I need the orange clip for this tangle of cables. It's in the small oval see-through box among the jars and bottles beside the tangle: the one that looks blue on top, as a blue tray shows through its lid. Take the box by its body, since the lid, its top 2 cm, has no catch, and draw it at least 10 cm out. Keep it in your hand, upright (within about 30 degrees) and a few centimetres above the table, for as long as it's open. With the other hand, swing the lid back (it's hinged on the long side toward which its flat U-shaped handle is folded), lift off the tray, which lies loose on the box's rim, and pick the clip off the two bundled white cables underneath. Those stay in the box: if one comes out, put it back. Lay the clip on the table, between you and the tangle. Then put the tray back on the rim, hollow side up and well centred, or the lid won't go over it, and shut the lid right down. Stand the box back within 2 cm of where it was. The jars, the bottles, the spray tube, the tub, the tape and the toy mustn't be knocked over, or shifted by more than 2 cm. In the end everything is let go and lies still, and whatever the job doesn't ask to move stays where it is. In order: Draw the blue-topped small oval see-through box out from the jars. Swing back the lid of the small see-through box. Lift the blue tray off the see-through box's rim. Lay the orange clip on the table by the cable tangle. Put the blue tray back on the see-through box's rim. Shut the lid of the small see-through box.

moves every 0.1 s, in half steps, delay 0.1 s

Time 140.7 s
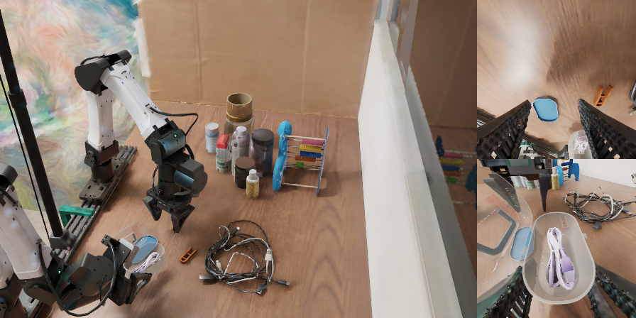C535 R447714433552546572580503440056 L456716474490599488581501441066

R488496449499502494490 L447496460500486502500
R489494453499500492490 L447498462500486502500
R495488470500496488490 L461498474502486502500
R502484488498494486490 L468502477502488502500
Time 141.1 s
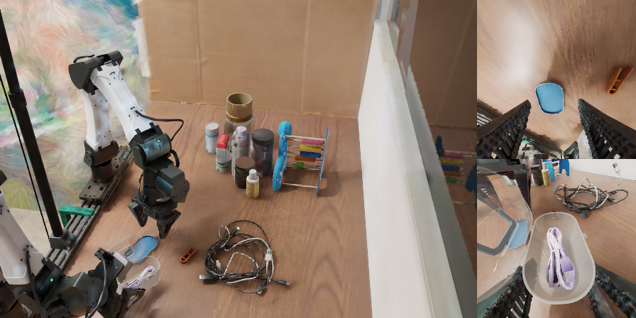C535 R445715424555548569576506435056 L448716468490599488583501444066

R506484497500494488490 L472504478502488500500
R508486499500496490490 L471504480502490500500
R510490496501498492490 L475504486502492500500
R510492496499498494490 L484508490502492500500
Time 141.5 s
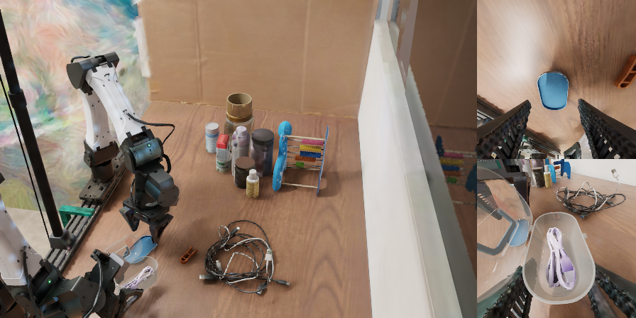C535 R444714424555546570577503437056 L444716465490599487584502447066

R506494497 L489512492
R506496499 L491516493
R504498499 L489518494
L489522494
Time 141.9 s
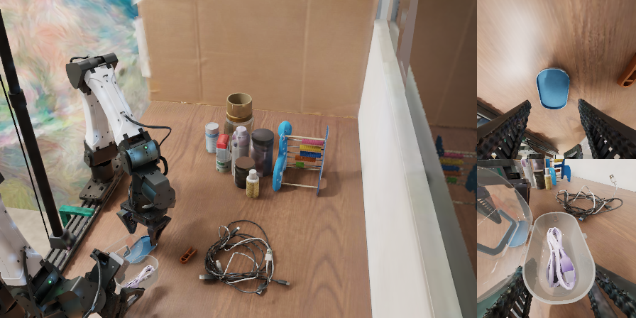C535 R445713423555545570578501437056 L443717464491599486586500448066

L489520498
L490518502507500503500
L490518504507500503500
L490518504507500503500
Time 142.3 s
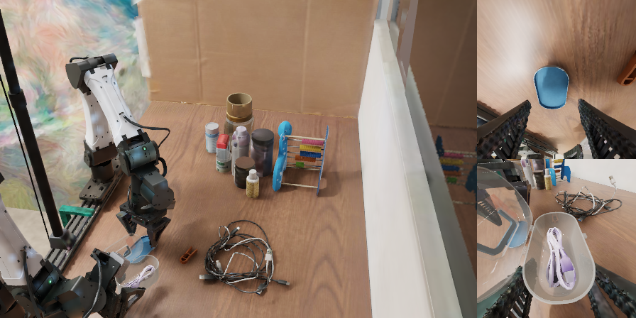C535 R445713423556545570578501437056 L443718463492599485586499449066

L490518504507500503500
L490516502507500503500
L492514501507498503500
L494510501
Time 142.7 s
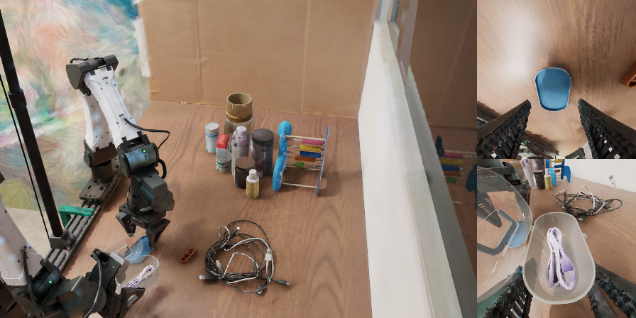C535 R445713423555545570578501437056 L442719463491599486586501448066

L498504500
hold
hold
hold
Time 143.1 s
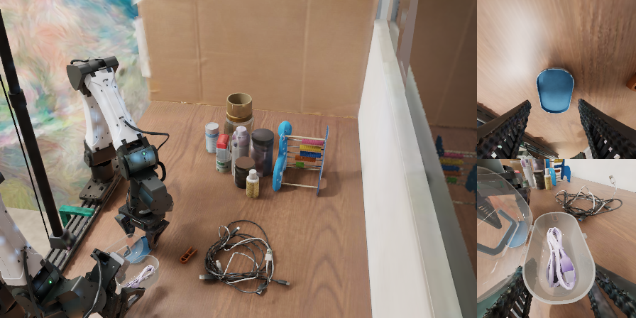C535 R445713423555545570578501437056 L442720463491599488586502449066

L497508496
L493516495
L491520495
L490520500500502502500
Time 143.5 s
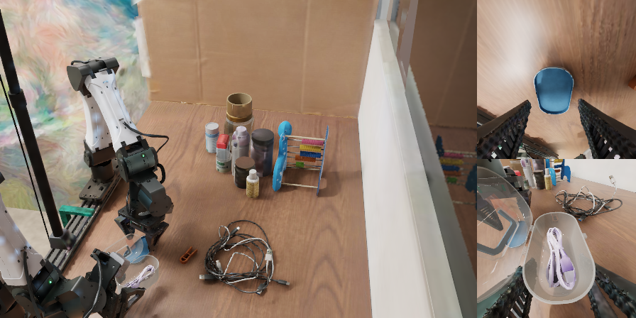C535 R445713423555545570578501437056 L441721462491599487586501449066

L494514501
L498512498
L500514498
L500516498
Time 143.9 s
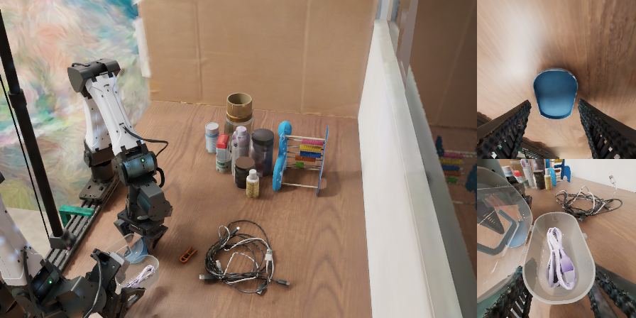C535 R445713423555545570578501437056 L441724462491599488586502449066

L498512500
L496506501
hold
hold
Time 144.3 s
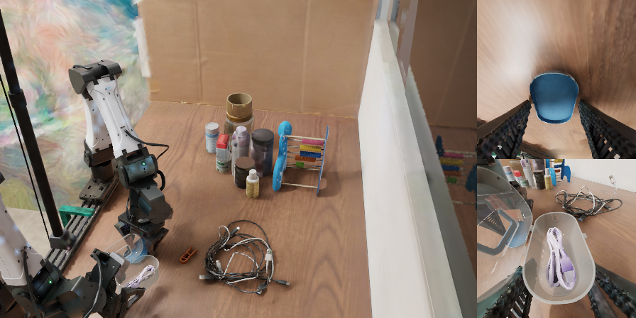C535 R445713423555545570578501437056 L441725462491599488586502449066

hold
L498502500500500500495
L498502500500500500495
L498500500500500500494
L500500500500500500494
L500500500500500500494
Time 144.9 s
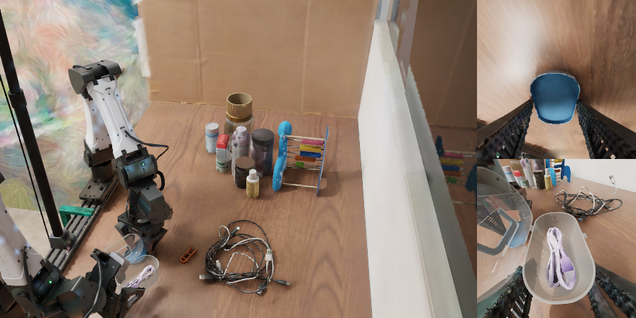C535 R445713423555545570578501437056 L441726462491599488586502448059

L500500500500500500494
L500500500500500500494
L500500500500500500494
L500500500500500500495
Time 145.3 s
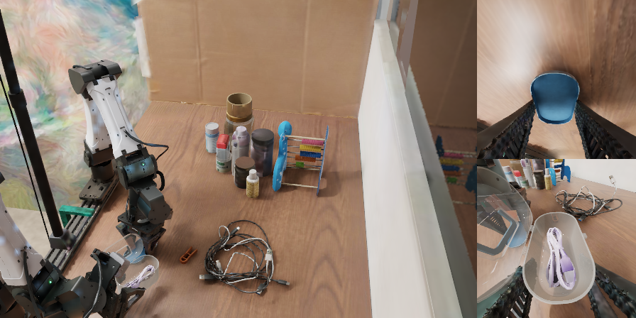C535 R445713423555545570578501437056 L441726462491599488586502448052

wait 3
L503494495498500498507
L507488491495500497500
L510480488493500495500
L514474484491500493500
L520462485486500490500
L526450488484500488500
L524452488484500488500
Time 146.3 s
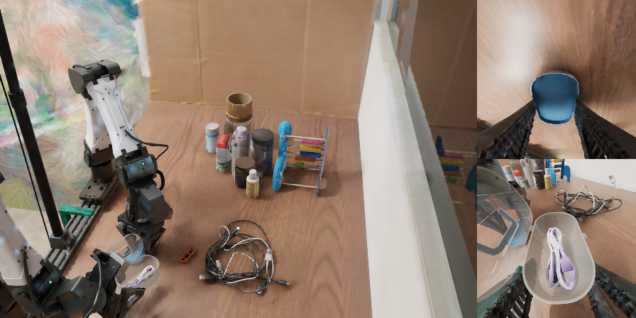C535 R445713423555545570578501437056 L441724461492599487586500448051

L519464491489502492500
L515476496493502495500
L514480498493500495500
L514480498493500495500
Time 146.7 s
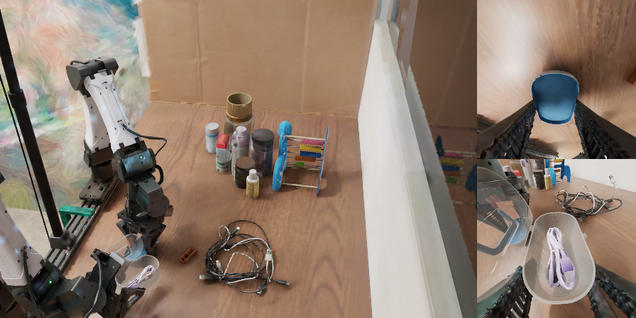C535 R445713423555545570578501437056 L442722460494598484585497448051

L514480496493500495500
L512482496495500497500
L508488497
L506492497
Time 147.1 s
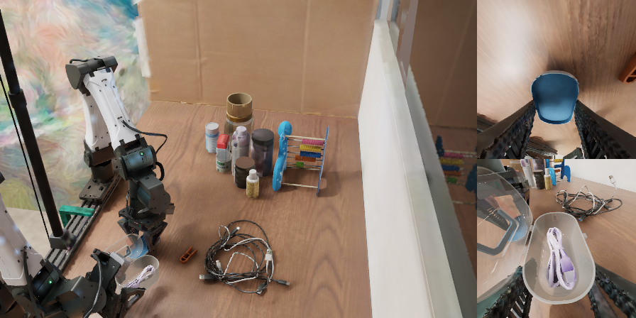C535 R445713423555545570578501437056 L443720460496598482585494448051

L505492493
L503494493
L503496493
L503496493
L503496495
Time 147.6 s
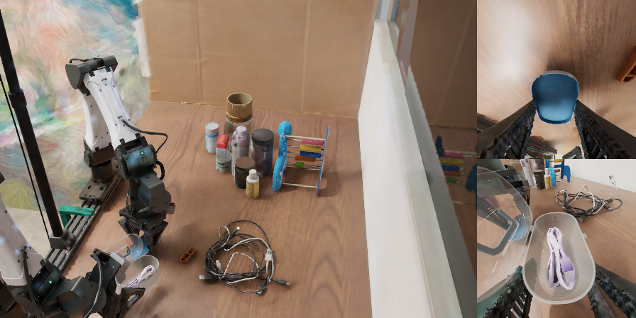C535 R445713423555545570578501437056 L444720460496598481585494448051

hold
hold
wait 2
L515466516503512506500
L531432530504524512500
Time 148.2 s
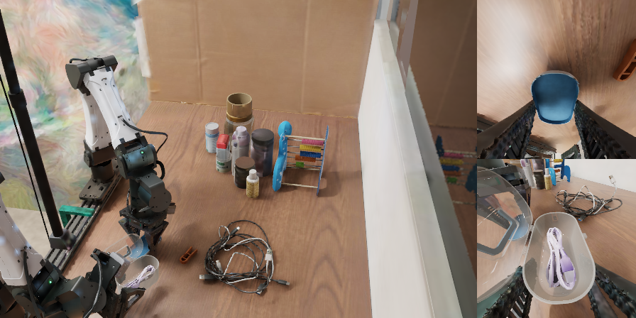C535 R445713423555545570578501437056 L444719460495598482585494448051

L553404516500530510500
L558396495495536507500
L549406464493528505500
L544424444497520505500
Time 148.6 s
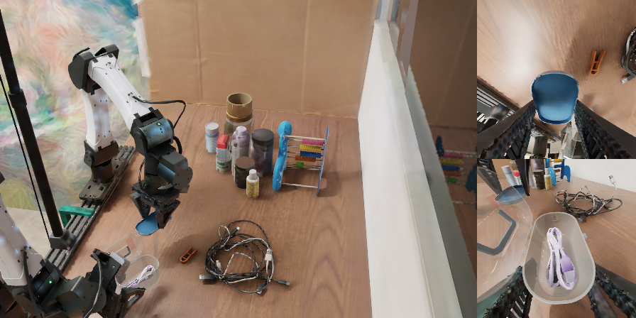C535 R445713423555545570578501437056 L452701464488598485580500440051

L523456429499512506500
L510476421501506504500
L496492426503504506500
L486504421505502507500
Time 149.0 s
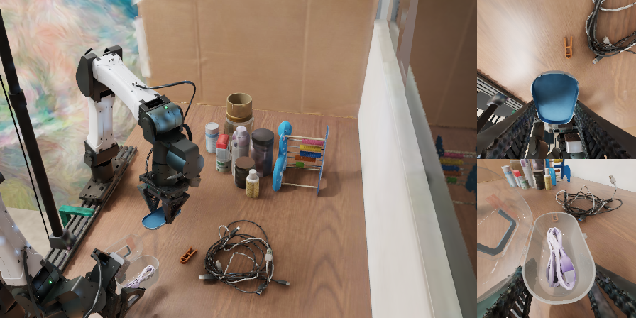C535 R445713423555545570578501437056 L458689453488598483576498435051

L483512416505498507500
L479518420505498507500
L470538424505496507500
L467552432507496507500
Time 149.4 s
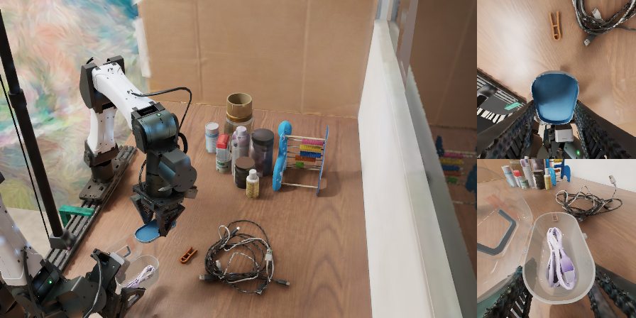C535 R445713423555545570578501437056 L457686440488598483574497433051

L470552450507496507500
L475556457505496505500
L480552465505494503500
L477556469507496505500
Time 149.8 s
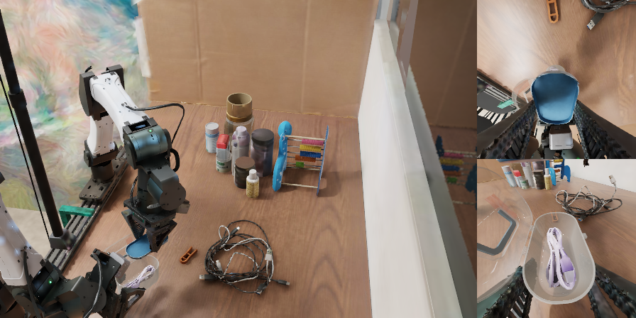C535 R445713423555545570578501437056 L454690433487598483575498434051

L474562478509498507500
L477558483509498507500
L480556491509498507500
L479558495511498506500
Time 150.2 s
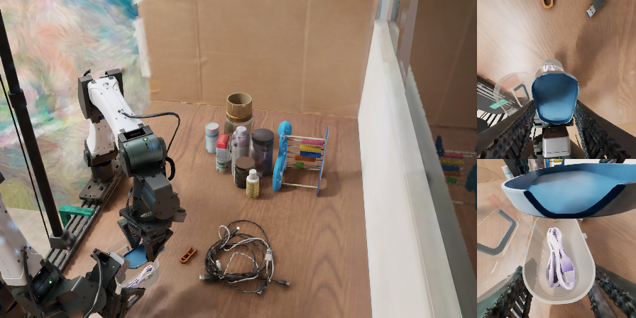C535 R445713423555545570578501437056 L452693428488597481575496434051

L477562498513498508500
L475564498513500508500
L477564498511500508500
L480560499511500506500
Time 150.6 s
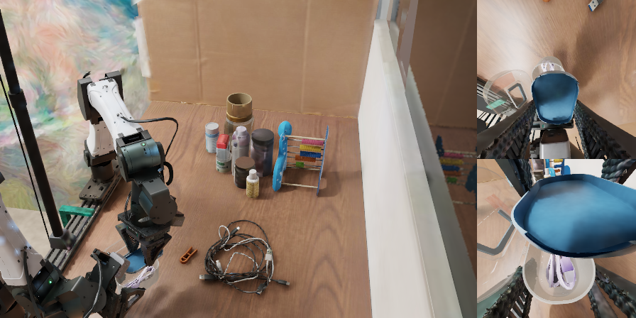C535 R445713423555545570578501437056 L451695427488597481575496434051

L480556503513498508500
L481552505513498508500
L483550507511500506500
L483546507511500506500
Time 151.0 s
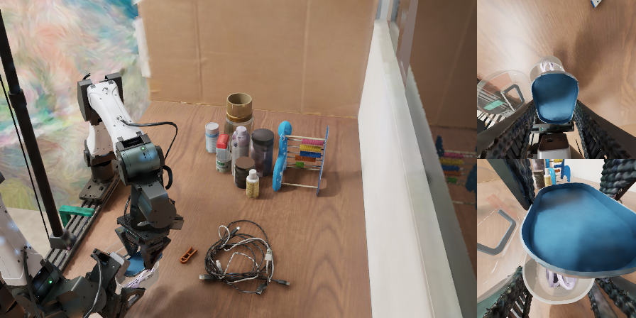C535 R445713423555545570578501437056 L451696426488597481576497435051

L483546507511500506500
L486536504509500505500
L490524504507500503500
L496510503
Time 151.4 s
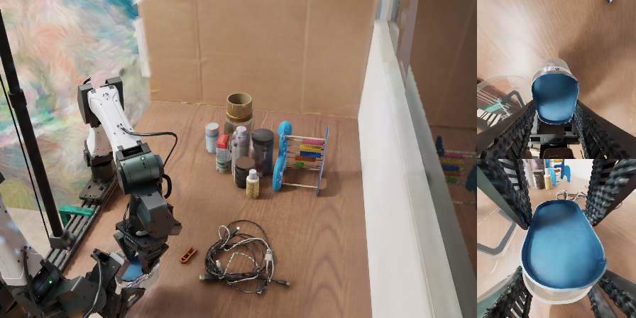C535 R445713423555545570578501437056 L449701427485598485576502435051

hold
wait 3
L500504498
L498506498500498500500
L496508501
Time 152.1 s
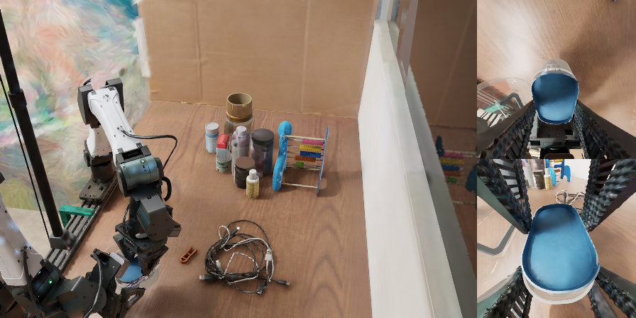C535 R445713423555545570578501437056 L449702427485598486576502435051

L494510503
L496504501
hold
hold
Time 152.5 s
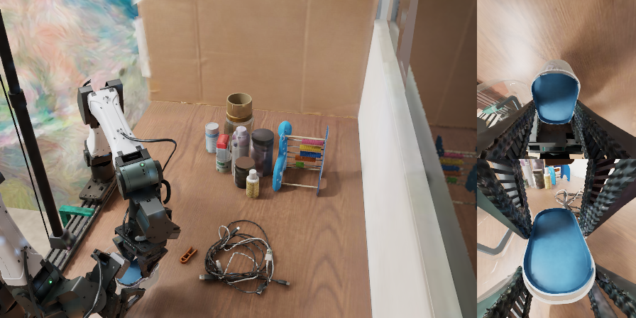C535 R445713423555546570578501437056 L448704427485598486576502435051

hold
hold
L500498502500498500518
L500498502500498500518
L498498502500500500510
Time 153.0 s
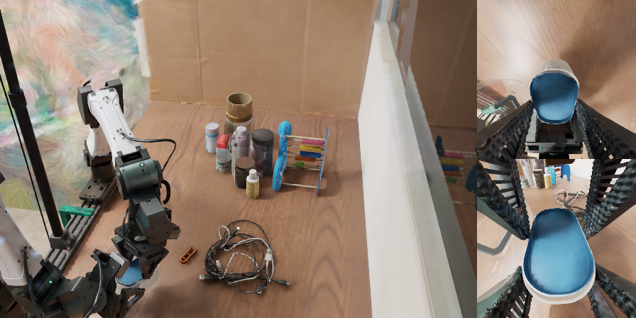C535 R445714423555546570578502437056 L448704426486598485577501436062

L495498507
L495498507
L495498505
L498488502498500500500
L500480500496500499500
L502470498493500497500
L501462494491500495500
L508448499487500494500
